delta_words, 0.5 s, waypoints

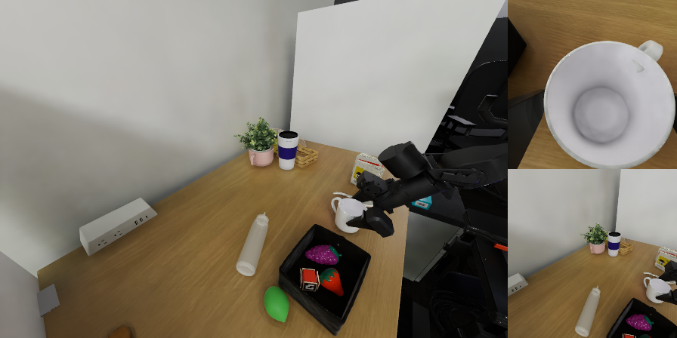R 265 387 362, -58 76 28, 43 -1 90, 86. Camera 652, -2 53 85, 100 4 0

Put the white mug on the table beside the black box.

R right 7 up 9 near 4 tipaway 0 close 1
